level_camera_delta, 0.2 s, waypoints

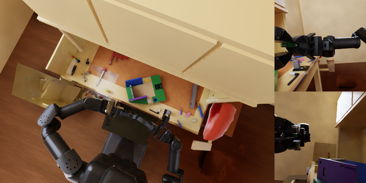R 17 968 -78, -82 -19 54, -12 98 17, 9. L -9 968 -64, 94 15 -30, -10 98 18, 20. Camera 1126, 0 99 12, 100 0 0

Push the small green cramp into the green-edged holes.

R500502500500500499491 L493497501499501499501
